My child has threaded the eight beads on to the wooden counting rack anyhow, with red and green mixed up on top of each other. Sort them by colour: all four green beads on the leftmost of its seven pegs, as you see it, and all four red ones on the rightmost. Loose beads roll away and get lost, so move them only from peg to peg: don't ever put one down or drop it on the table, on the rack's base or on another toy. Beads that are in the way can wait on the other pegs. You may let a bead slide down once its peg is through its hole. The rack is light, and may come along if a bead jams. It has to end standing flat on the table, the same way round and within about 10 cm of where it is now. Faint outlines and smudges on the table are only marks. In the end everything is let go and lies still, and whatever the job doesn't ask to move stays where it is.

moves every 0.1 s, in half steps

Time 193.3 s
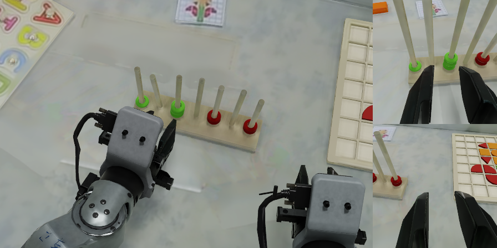C569 R535654298510542590599500489025e544638214 L490663317535542584592501461026e443647246

L511516493502494500500
L508512500
L508510507
L510510510
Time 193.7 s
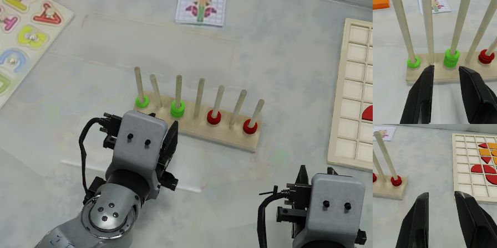C569 R535654298510542590599500489025e544638214 L490665318533541585593501464026e444648246

L513506512
L510506506
L509502502
L506498499
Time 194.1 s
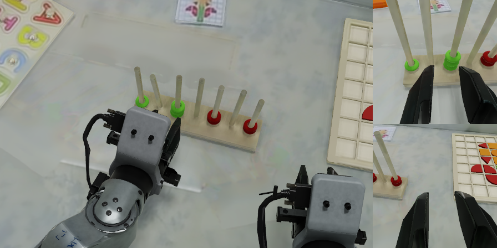C569 R535654298510542590599500489025e544638214 L491666319532541585593501464026e445647247

L506498499
L506496499
L506496499
L506498499
L504498499
hold
